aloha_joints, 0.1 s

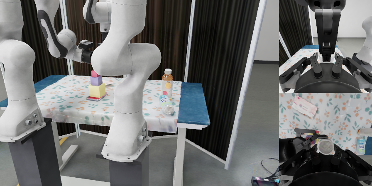R joints 35 -11 -5 -139 -1 128 -17, 402 -18 241, 0 -1 -100, 5 -100 1, 61. L joints -28 3 23 -150 -93 105 106, 402 -13 222, 6 -97 -23, -100 -6 0, 61. Camera -744 -488 519, 90 23 -37, 25 -97 0
[-0.497, 0.046, 0.395, -2.613, -1.616, 1.834, 1.853, 0.72, 0.610, -0.184, -0.081, -2.418, -0.025, 2.234, -0.296, 0.72]

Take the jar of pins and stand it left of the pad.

[-0.497, 0.046, 0.395, -2.612, -1.616, 1.834, 1.853, 0.25, 0.610, -0.184, -0.081, -2.418, -0.025, 2.234, -0.296, 0.25]
